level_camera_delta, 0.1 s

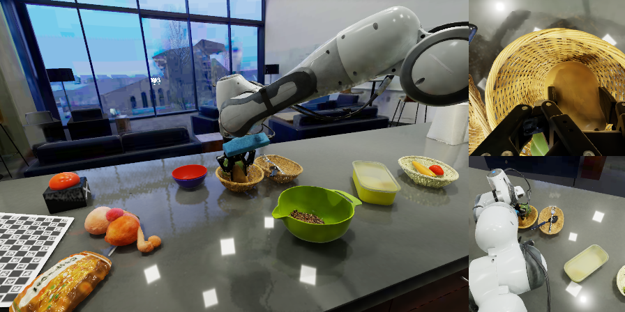R 2 348 744, 7 98 18, -94 13 -32, 47. Camera 416, -1 35 94, 100 4 0

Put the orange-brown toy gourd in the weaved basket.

R508493491499500500460
